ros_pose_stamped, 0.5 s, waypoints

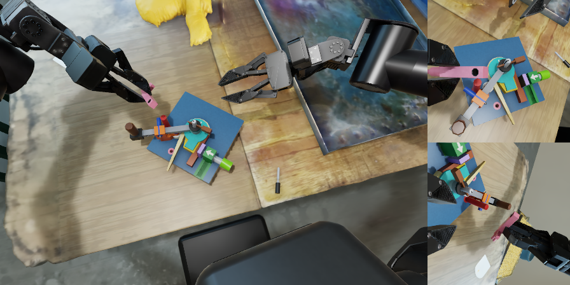R 462 -67 194, 14 89 -44, 95 1 31, 30. L 498 133 204, -13 -45 -88, -50 80 -33, 16. Camera 170 38 709, 31 -8 -95, -25 -97 0
right_pose: {position: {x: 0.4619, y: -0.0670, z: 0.1939}, orientation: {x: -0.536, y: -0.658, z: -0.456, w: 0.268}}
right_gripper: {position: 0.0304}
left_pose: {position: {x: 0.4981, y: 0.1335, z: 0.2044}, orientation: {x: 0.239, y: -0.941, z: 0.208, w: 0.122}}
left_gripper: {position: 0.0159}

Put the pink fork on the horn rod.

right_pose: {position: {x: 0.4804, y: 0.0430, z: 0.2354}, orientation: {x: -0.253, y: -0.832, z: -0.479, w: 0.122}}
right_gripper: {position: 0.0310}
left_pose: {position: {x: 0.4981, y: 0.1335, z: 0.2045}, orientation: {x: 0.239, y: -0.941, z: 0.207, w: 0.122}}
left_gripper: {position: 0.0000}
